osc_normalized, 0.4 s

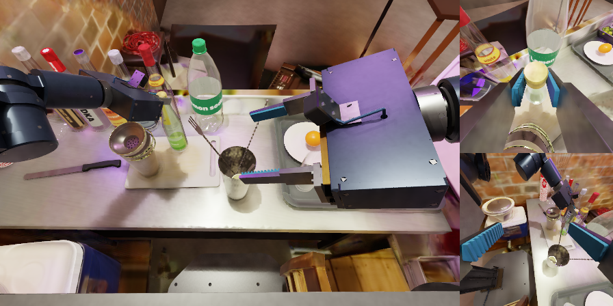R 314 -29 387, 15 87 -48, 98 -17 0, 91. L 570 178 225, 62 -42 -67, -56 -83 0, 24. Base. Head 0 57. Camera 153 3 618, 54 1 -84, -1 -100 -1

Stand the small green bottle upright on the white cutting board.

[0.000, 0.000, 0.000, 0.000, 0.000, 0.000, -1.00, 0.003, -0.002, -0.017, 0.000, 0.000, 0.000, -0.17, 0.000, 0.000, 0.000, 0.000, 0.000]
